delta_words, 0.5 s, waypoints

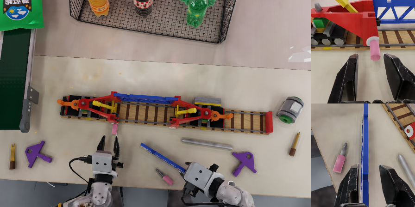R 81 775 23, -59 70 40, 51 -6 86, 23. L -133 805 109, 6 27 96, 100 2 -7, 30. Camera 850, 0 97 26, 100 0 0

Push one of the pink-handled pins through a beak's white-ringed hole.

R right 2 down 7 near 5 tipnear 2 cw 1 open 1 L right 6 up 3 near 4 cw 1 tipright 1 open 1
